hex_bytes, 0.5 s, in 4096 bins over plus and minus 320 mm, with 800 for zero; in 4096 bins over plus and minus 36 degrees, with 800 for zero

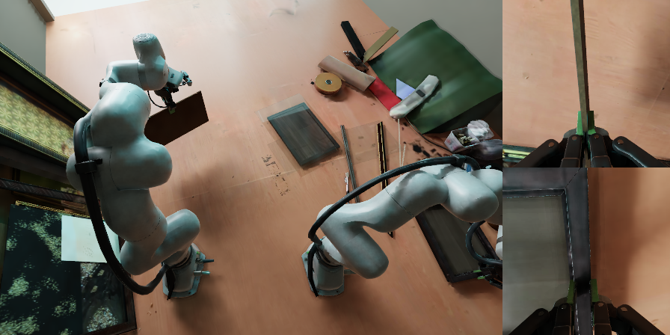R 982 1126 117, 1 100 -1, 18 -1 -98, 20. L -330 863 753, 0 100 0, 57 0 -82, 6. Camera 1168, 2 88 48, 100 -2 0

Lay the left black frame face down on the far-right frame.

8037FD7FE7FF80580B9A6800800800800800800FFD
